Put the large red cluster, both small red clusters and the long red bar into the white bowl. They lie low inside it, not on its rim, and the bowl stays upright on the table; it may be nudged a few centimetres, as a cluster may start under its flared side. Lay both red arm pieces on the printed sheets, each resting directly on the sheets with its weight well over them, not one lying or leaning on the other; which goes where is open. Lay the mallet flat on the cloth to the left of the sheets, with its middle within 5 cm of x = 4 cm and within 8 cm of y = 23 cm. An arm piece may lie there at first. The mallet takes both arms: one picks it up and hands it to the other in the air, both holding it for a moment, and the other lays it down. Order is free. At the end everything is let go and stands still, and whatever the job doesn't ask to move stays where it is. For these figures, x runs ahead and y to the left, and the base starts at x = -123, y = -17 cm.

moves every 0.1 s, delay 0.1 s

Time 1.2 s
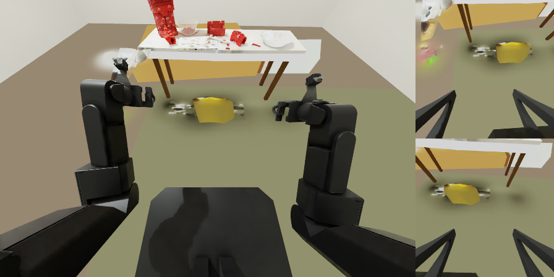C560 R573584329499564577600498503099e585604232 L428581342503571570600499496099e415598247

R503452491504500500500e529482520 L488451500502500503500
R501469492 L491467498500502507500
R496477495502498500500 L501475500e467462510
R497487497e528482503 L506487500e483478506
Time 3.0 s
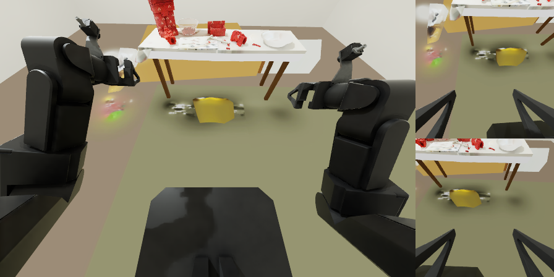C560 R575567326497562578600500503099e600595240 L424563342503571570600499497099e389576255

B520496502
B520496503
B520495503
B520496502
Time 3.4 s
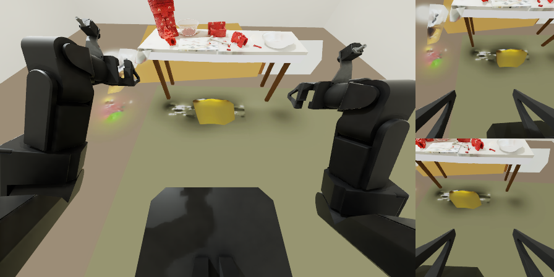C560 R580566332497562578600500504099e606593246 L429562347502571570600499497099e394575260

B520495502
B520496502
B520496502
B520496502
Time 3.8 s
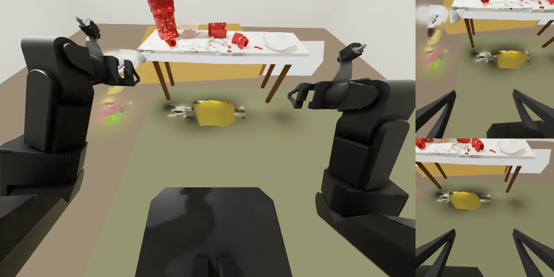C560 R577564328497562578600500503099e603592242 L426561343502571570600500497099e391573256

B520496502
B520495502
B520495503
B520495503
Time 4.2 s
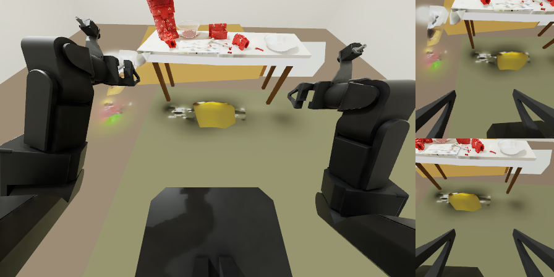C560 R581569330497562578600500503099e607597244 L430566345503571570600500497099e395578259

B520495502
B521496502
B521496502
B521496502
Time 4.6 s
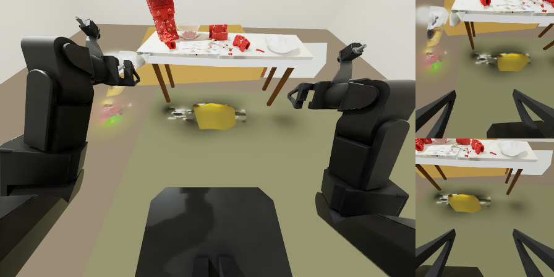C560 R580562329496562578600500505099e607590243 L429559343502571570600500498099e395571255

B520496502
B520496502
B520495503
B520495502
